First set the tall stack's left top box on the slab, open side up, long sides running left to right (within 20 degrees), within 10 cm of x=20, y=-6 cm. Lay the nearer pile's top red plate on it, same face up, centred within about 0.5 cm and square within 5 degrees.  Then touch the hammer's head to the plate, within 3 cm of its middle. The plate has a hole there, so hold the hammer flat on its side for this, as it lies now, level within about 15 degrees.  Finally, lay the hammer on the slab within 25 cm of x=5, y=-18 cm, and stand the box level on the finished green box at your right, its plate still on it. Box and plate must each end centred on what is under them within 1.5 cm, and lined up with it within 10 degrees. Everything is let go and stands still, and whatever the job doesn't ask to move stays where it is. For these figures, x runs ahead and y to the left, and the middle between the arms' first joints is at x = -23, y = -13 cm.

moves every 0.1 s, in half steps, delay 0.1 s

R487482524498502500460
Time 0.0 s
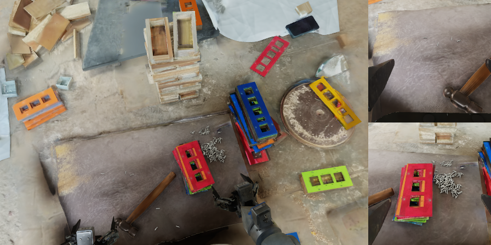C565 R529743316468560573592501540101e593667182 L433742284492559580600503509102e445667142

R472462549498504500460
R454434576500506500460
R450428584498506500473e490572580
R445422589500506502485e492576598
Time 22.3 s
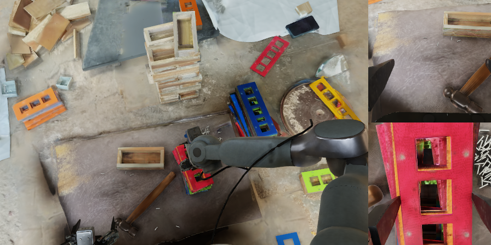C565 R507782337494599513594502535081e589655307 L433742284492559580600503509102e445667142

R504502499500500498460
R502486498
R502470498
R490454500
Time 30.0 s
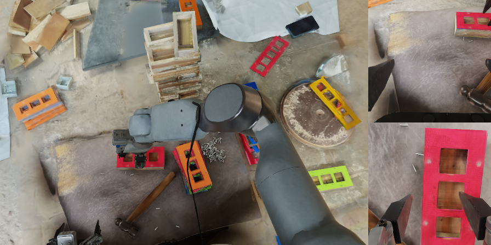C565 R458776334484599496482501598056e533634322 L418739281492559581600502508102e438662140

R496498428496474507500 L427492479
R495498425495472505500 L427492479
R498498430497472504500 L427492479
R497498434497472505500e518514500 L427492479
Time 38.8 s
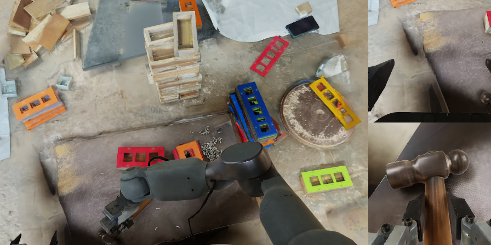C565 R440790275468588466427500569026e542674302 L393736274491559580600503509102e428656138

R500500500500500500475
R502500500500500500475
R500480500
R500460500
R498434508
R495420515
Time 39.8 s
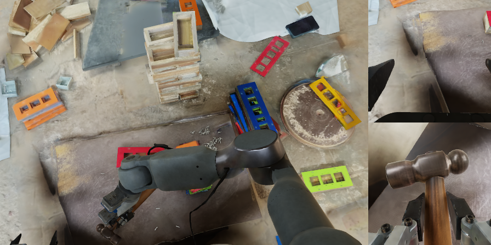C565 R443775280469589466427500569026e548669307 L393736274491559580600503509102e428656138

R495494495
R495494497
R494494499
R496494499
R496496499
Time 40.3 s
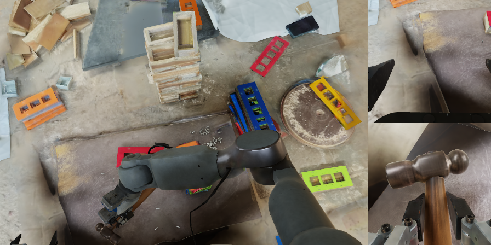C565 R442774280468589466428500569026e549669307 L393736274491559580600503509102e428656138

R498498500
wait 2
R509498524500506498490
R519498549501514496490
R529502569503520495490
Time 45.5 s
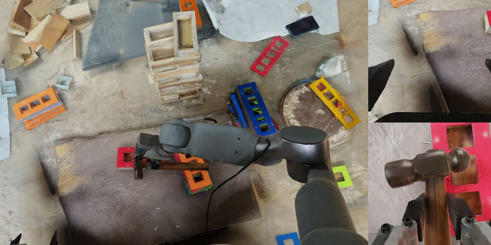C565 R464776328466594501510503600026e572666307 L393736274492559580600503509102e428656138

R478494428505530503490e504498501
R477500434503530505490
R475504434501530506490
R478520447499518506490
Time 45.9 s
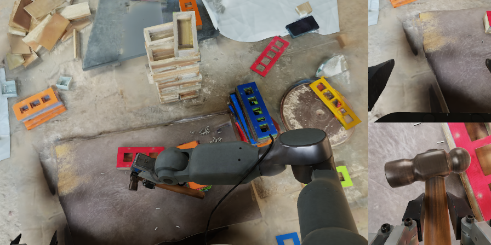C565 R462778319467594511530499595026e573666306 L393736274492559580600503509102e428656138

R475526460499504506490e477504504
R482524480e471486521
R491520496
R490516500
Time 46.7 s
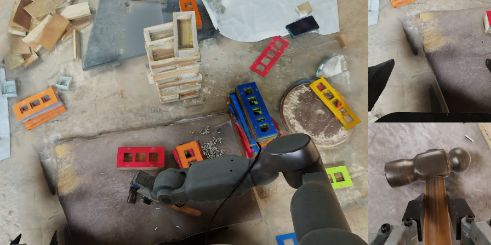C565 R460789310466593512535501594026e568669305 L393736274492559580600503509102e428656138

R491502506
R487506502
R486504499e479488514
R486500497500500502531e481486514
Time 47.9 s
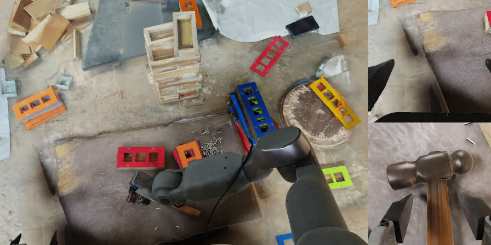C565 R459790311466593513535500594055e564667308 L393736274492559580600503509102e428656138

hold
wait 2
R500472500
R500444500
R496428522500494500540
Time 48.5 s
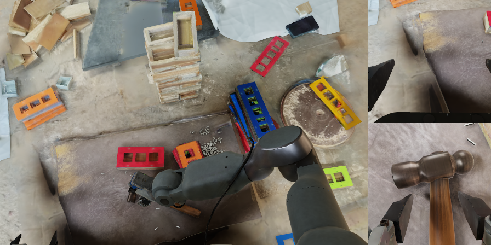C565 R459787310466593512535500594055e564665309 L393736274492559580600503509102e428656138

R493426537499488496540
R494452560500484492535e467422551
R492480568500480492517e445422548
R501498578500478488506
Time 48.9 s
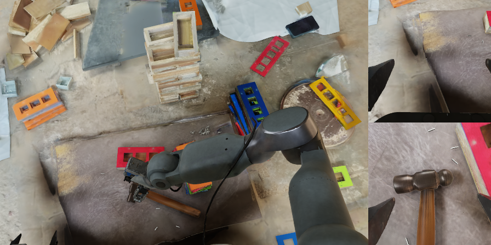C565 R457775318469595506524501597099e561653317 L393736274492559580600503509102e428656138

R504502580501480486500
R500502582500482488500
R500502580500482488500e429452516
R504504580500480488500e425456509
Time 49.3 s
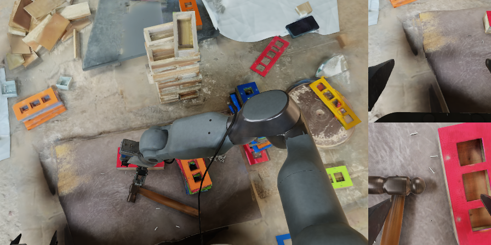C565 R458776329476597501510502599100e550645321 L393736274492559580600503509102e428656138

R502504580503478486500
R505524564504488491500
R502536541
R507532516
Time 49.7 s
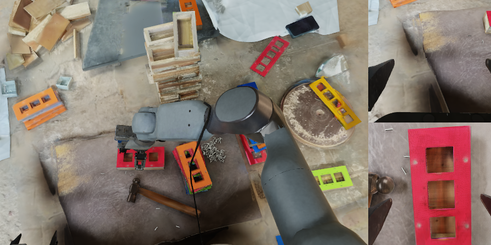C565 R458780342482598499499501600100e537641321 L393736274492559580600503509102e428656138

R505526507
R499524504
R502526500
R502522500
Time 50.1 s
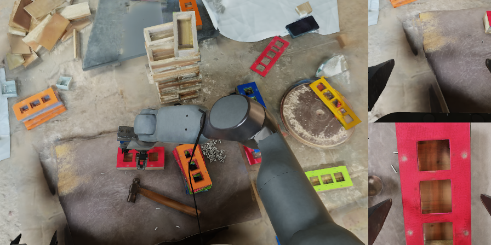C565 R458784343482598499499501600100e535645319 L393736274492559580600503509102e428656138

R502516502
R502516500
R502516500
R502518498
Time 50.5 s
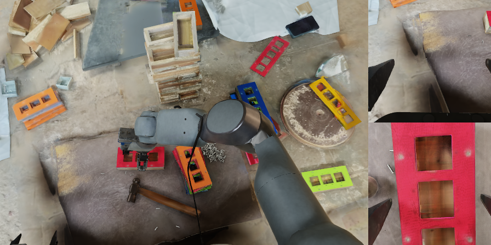C565 R458787343482598499499501600100e533647318 L393736274492559580600503509102e428656138

R502512500
R502506500
Re503512496
Re505510497
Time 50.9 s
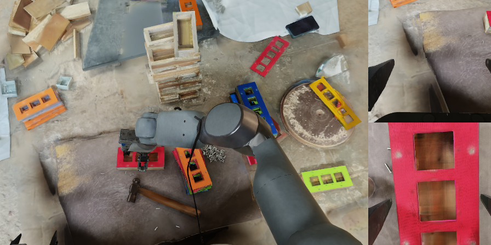C565 R458789343483598500499500600100e533649317 L393736274492559580600503509102e428656138

hold
R504502503
hold
hold
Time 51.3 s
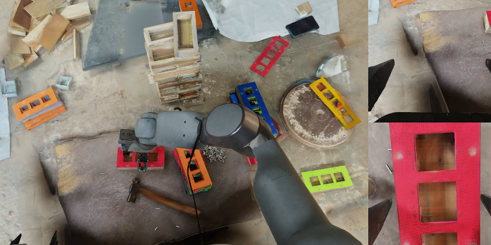C565 R458789343482598499499501600100e533650317 L393736274492559580600503509102e428656138

hold
hold
hold
R500500500500498500460
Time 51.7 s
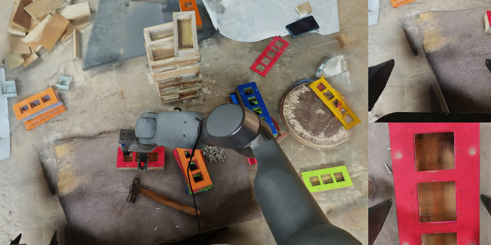C565 R458789343482598499499501600100e533650317 L393736274492559580600503509102e428656138

R500500500500498500460
R500500500500500500460
R498500498500500500460
R498500498500500500460
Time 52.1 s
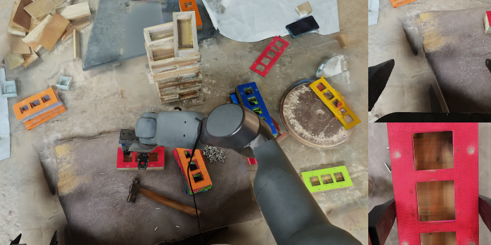C565 R458789343483598499498501600082e533650317 L393736274492559580600503509102e428656138

R498500500500500500460
R500476500
R500450498
R514428501
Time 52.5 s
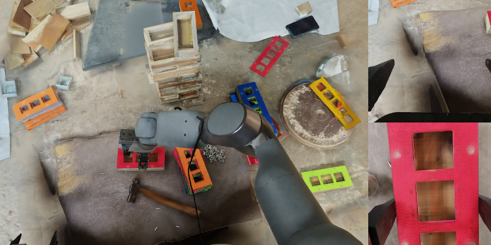C565 R459787342483599499499501600082e535648318 L393736274492559580600503509102e428656138

R529420498
R538436491
R533452490
R516474491
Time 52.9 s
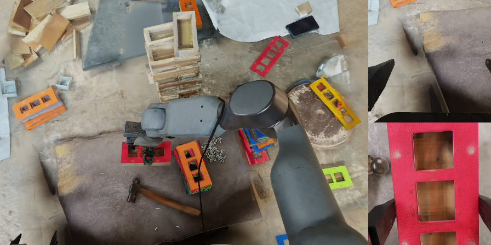C565 R466774342483599499499500600082e545638323 L393736274492559580600503509102e428656138

R503490496
R496496499
R496496501
R496496501
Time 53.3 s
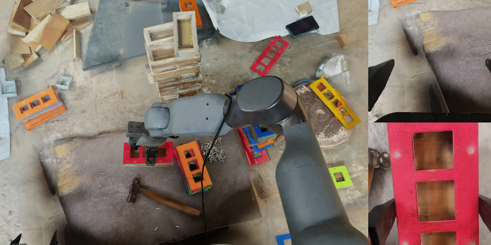C565 R467772341483598499498501600082e549635324 L393736274492559580600503509102e428656138

R497496504
R497498504
R498498502
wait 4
R527500497
R554498495
R575500493500498498490
R574500488
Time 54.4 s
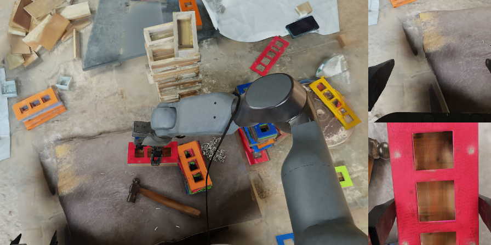C565 R474771341483599499498500600082e554633324 L393736274492559580600503509102e428656138

R570500486e542468502
R572500488498498502490e540466502
R575500491
R578500489500498498490
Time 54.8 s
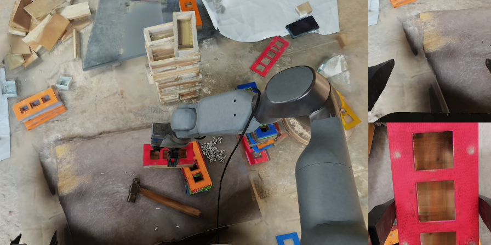C565 R488771340482598499497501600082e563628325 L393736274492559580600503509102e428656138

R574500486
R570500486498496500490
R572500488
R574500488
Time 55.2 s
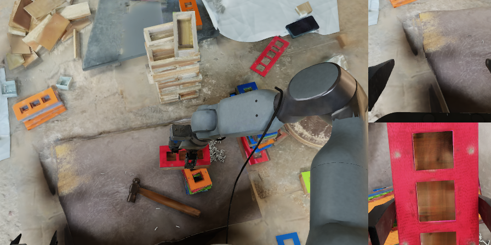C565 R505771338483599498495501600082e575624323 L393736274492559580600503509102e428656138

R574498486
R574498486500498500490
R574500486
R572500486
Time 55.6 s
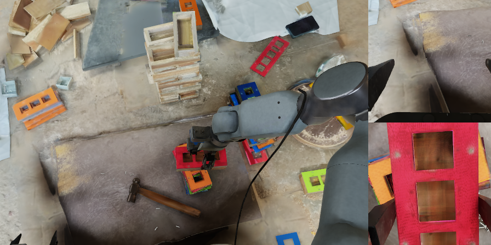C565 R518771337483599499494500600082e583621321 L393736274492559580600503509102e428656138

R572502486498498500490
R572502488
R574504488
R574504486500498500490
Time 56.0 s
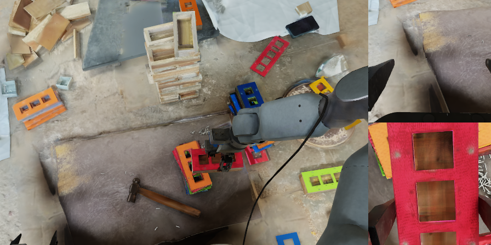C565 R532771335483599498493500600082e592618317 L393736274492559580600503509102e428656138

R574506486
R574506486e549502469
R574508488498500500490e549504469
R572510488
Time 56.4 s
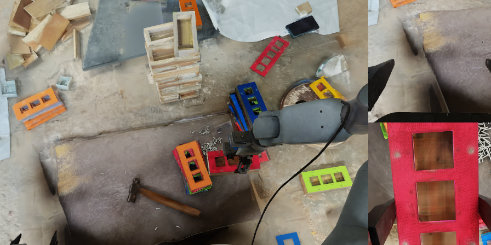C565 R547772333483599498491500600082e601617312 L393736274492559580600503509102e428656138

R572512488498498500490
R578512489
R577510491
R577510491500500500490e537504469
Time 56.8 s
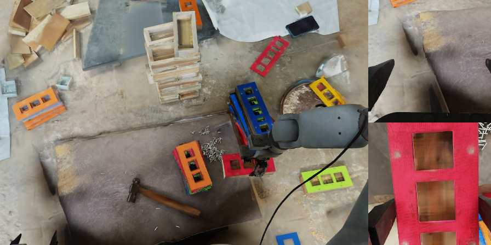C565 R561773331483599497490501599082e607617307 L393736274492559580600503509102e428656138

R575510491e537506467
R576512489500500500490
R573512490
R578512489498498498490
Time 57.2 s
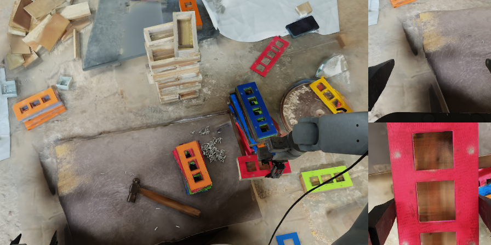C565 R575775330482598498488500599082e614617301 L393736274492559580600503509102e428656138

R580512488
R578512489e526508473
R580512486500500500490e526510471
R578510487
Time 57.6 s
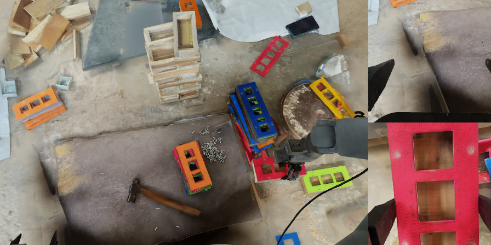C565 R589777328483598497487501599082e617618297 L393736274492559580600503509102e428656138

R578510489500498498490
R580512488
R580512486
R582512488
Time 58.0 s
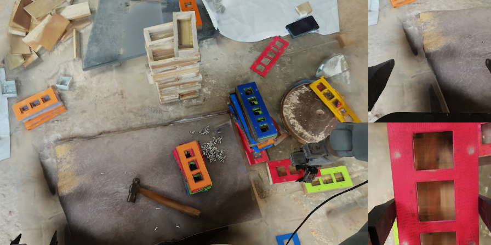C565 R603779326483598497485500599082e620620294 L393736274492559580600503509102e428656138

R582512488498498498490
R582512488e509522484
R584510486e509524484
R580510489
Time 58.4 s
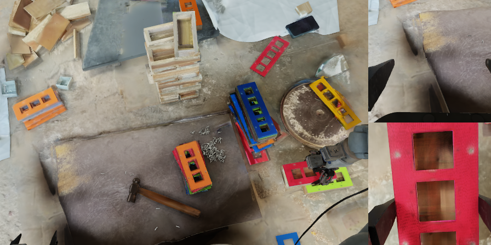C565 R618781324483598496484501599082e621623292 L393736274492559580600503509102e428656138

R553506492
R544506495500498498490
R540508494
R549510491
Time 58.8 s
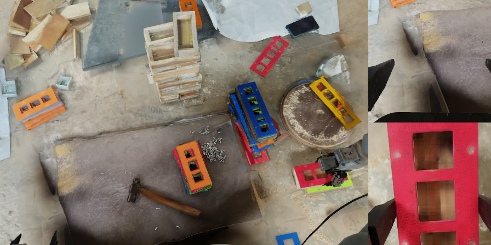C565 R628782323483598496483501599082e621626292 L393736274492559580600503509102e428656138

R536506493
R527506497e504518491
R521506498e504520489
R524506495
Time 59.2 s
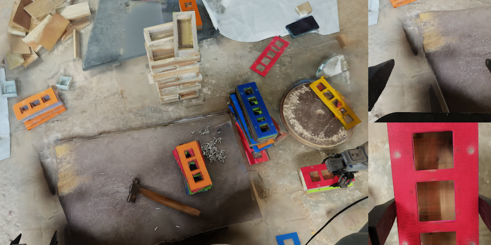C565 R634784323483599497483500599082e621630291 L393736274492559580600503509102e428656138

R524504493
R522504494
R515506495
R517506495
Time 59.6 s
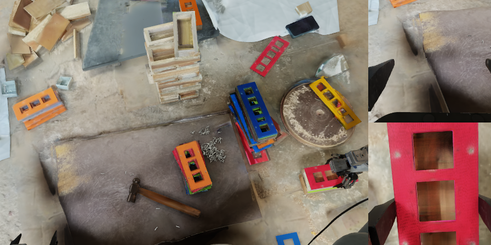C565 R637784322483599497484500599082e621632290 L393736274492559580600503509102e428656138

R513504495
R509500498
R503500496e506504491
R503500496e506504491
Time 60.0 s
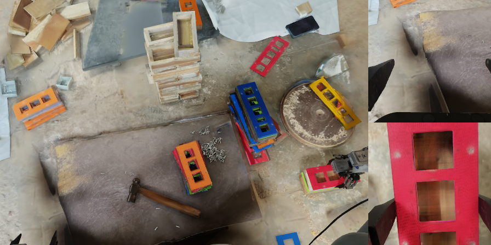C565 R639785322483599497483501599082e621633290 L393736274492559580600503509102e428656138

R505500495
R507500493
R505500497
hold
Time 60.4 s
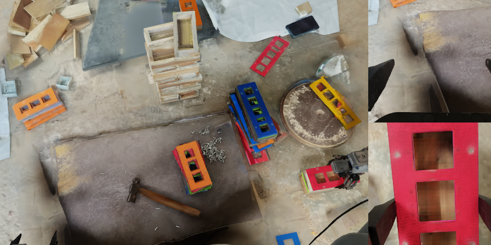C565 R639785322483599496483501599082e621634290 L393736274492559580600503509102e428656138

hold
hold
hold
hold
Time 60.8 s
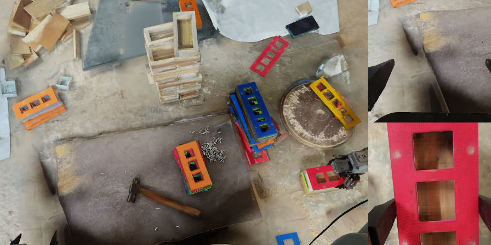C565 R639785322483599497484501599082e621634290 L393736274492559580600503509102e428656138

R504508503
R507514505
R505516507
R501510506
R502510502
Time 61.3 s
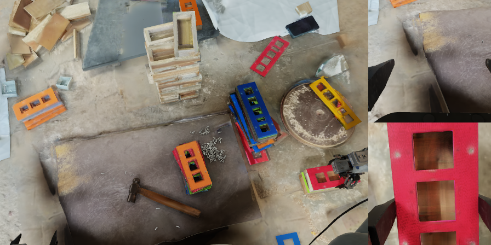C565 R641787323484599497484501599082e619637290 L393736274492559580600503509102e428656138

R498514502
R496516501
R495516503e498524491
R498510502e500518490
